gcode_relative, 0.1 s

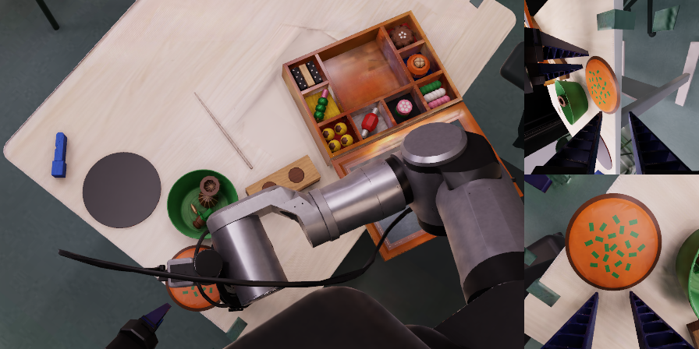R 272 -44 13, 8 15 -99, 89 -45 1, 41. L 273 88 34, 25 -70 -67, -22 63 -75, 36. Camera 136 -16 1105, 23 -14 -96, -54 -84 0

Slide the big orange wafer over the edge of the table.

T1 G91 G1 X2.8 Y5.3 Z0.1 A0.0 B0.0 C0.0 S40.0
